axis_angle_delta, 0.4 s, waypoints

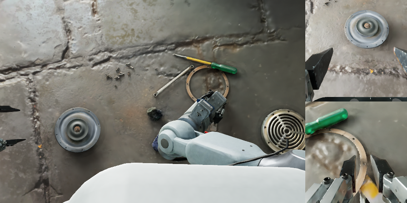R 402 -181 18, 55 -52 -66, -67 -74 4, 22. L 267 395 172, 21 -66 -72, -95 -30 0, 83. Camera 97 30 1192, 24 1 -97, 4 -100 0

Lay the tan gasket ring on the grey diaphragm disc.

right position: -0.2 0.0 -0.9; rotation: 0.99 0.05 -0.15 0.5; gripper: 2.2
left position: 0.0 0.0 0.0; gripper: 8.3
